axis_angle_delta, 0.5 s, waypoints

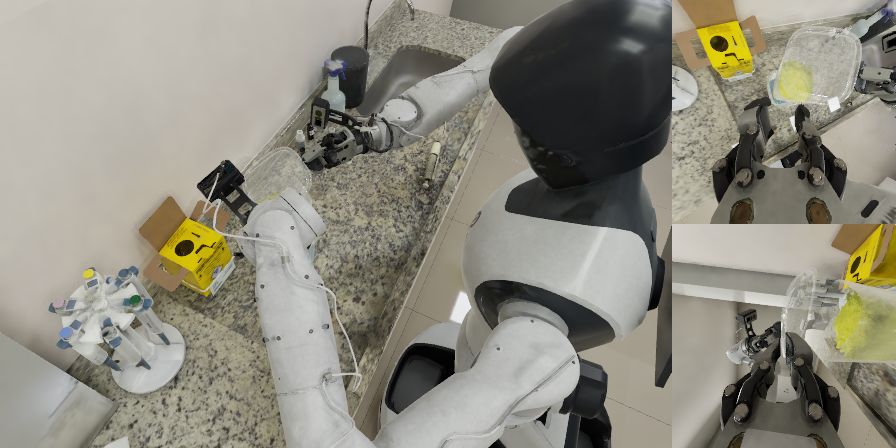R 498 -14 354, 52 85 7, 12 0 -99, 6. L 487 161 366, 53 -47 -71, -36 -88 31, 31. Camera 144 532 996, 27 -53 -80, -89 -46 0

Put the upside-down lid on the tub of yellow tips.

right position: 0.2 0.5 -1.1; rotation: 0.70 0.71 0.09 5.6; gripper: 0.0
